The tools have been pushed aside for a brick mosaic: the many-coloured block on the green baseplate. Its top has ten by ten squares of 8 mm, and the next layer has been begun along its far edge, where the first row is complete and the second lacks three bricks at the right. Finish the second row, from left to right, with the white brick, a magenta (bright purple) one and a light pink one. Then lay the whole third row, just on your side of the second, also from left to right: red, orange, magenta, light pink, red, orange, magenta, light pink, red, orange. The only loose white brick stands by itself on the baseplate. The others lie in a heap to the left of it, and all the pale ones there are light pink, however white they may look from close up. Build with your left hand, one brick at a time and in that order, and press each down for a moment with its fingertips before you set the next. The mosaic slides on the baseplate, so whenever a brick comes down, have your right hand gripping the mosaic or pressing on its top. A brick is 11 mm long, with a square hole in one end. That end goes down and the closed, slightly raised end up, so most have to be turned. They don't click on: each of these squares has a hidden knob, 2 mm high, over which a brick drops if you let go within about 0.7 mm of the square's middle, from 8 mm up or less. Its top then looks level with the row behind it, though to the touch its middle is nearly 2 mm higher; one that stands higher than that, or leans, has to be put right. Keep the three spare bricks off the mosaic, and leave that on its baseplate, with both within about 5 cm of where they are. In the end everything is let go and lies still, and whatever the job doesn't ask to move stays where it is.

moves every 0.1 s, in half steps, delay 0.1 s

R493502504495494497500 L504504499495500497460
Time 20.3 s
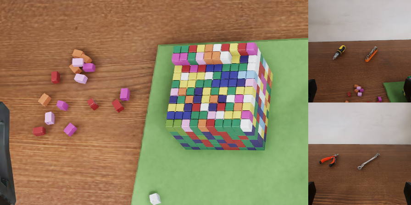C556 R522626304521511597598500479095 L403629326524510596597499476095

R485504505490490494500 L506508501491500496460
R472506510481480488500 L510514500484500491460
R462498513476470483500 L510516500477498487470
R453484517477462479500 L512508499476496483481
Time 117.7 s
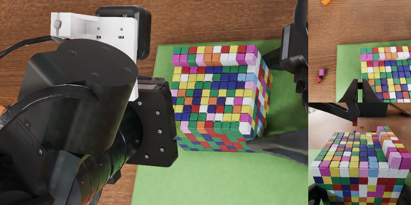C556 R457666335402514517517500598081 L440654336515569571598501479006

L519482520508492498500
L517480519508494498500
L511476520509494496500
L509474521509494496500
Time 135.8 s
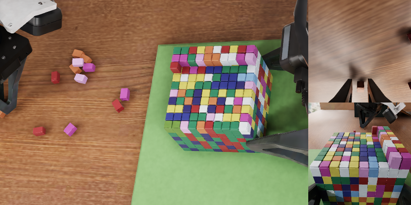C556 R457666335402514517517500598081 L386673348481595474582501443017

L507498503
L507498503
L507496503
L507496503
L505496503
L503496503
L503496503
L503496503
L502496502
L502496502
L502496502
L502498502
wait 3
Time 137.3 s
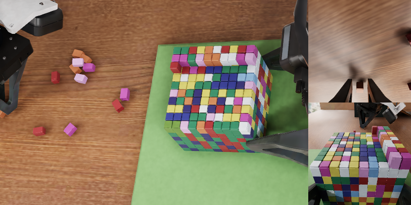C556 R457666335402514517517500598081 L386673349481595475582501443017

hold
hold
hold
L500498502
hold
hold
L500498502
L500498502
L500498502
hold
hold
hold
hold
L501498504
L501498504
L501498504
L501498504
L501498504
L501498504
L501498504
L501498504
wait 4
L500500500500500500488
L500500498500500500489
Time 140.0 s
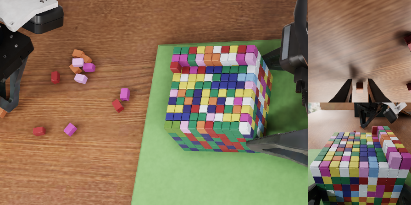C556 R457666335402514517517500598081 L386672349482595475582501443014

hold
hold
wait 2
L499466506508500500508
L502430516516500498500
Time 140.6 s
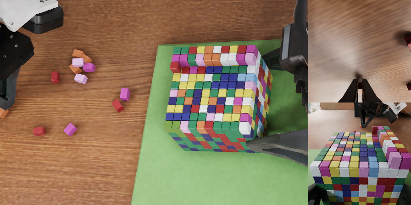C556 R457666335402514517517500598081 L386672349482595476582501443006

L503418514518500498500
L506424509515498495500
L520448496518494488500
L531464485522492481500
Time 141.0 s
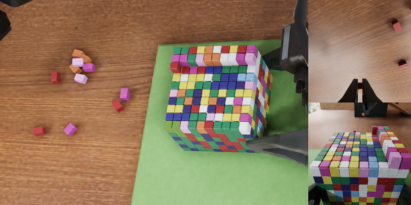C556 R457666335402514517517500598081 L387660351483598485582506443006

L541474474523490474500
L544482468523488472500
L548492467523488472500
L547496465521488473500
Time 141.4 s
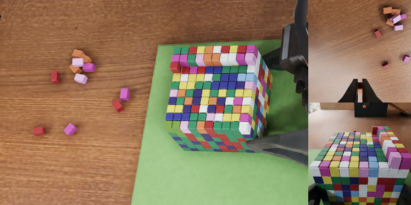C556 R457666335402514517517500598081 L392653350495600504585506448006

L552492466523488474500
L553490470527486474500
L555492469529486473500
L552496468529484475500
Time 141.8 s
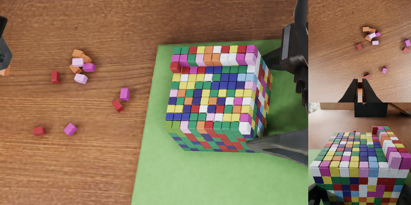C556 R457666335402514517517500598081 L401649348508596525589505454006

L552504466527484475500
L552508466526484478500
L550514466526482480500
L548518467527480482500
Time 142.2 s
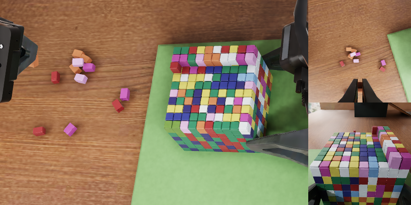C556 R457666335402514517517500598081 L413645346521583551591502459006

L542522468527478484500
L536526469526476486500
L533528472528474490500
L529530475529472492500
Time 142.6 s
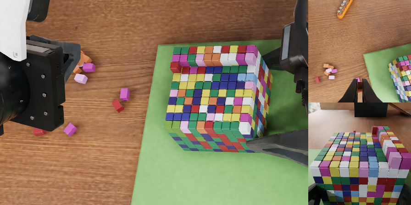C556 R457666335402514517517500598081 L424644342529568567593498462006

L524532478531470493500
L518534482532468495500
L517542484531466499500
L509550486525466503500
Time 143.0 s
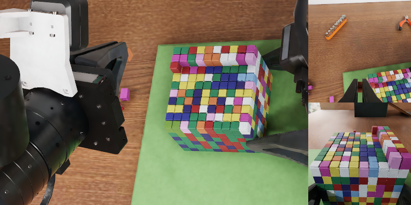C556 R457666335402514517517500598081 L438642339532543585594494468006

L493548489518468508500
L482546494511472512500
L483542496507478513500
L487542497505482511500
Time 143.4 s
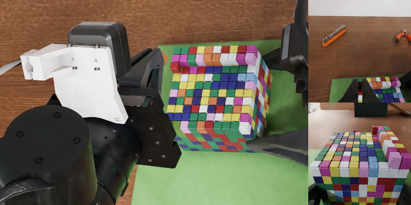C556 R457666335402514517517500598081 L443644338525532591597494476006

L489538496503486512500
L489536496503486512500
L492530500502488510500
L494530501500490510500
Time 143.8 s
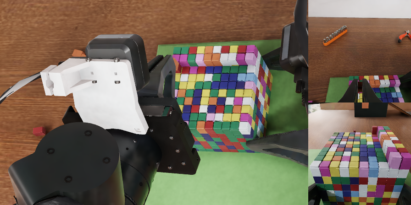C556 R457666335402514517517500598081 L445647337522530593598496478006

L497526503500492508500
L499520504499492506500
L497516505501494504500
L493514506501494504500
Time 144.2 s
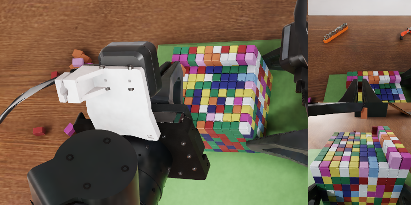C556 R457666335402514517517500598081 L445649337520530593598497479006

L491516504499494506500
L490516502498494509500
L490516502498494509500
L492512502499496506500
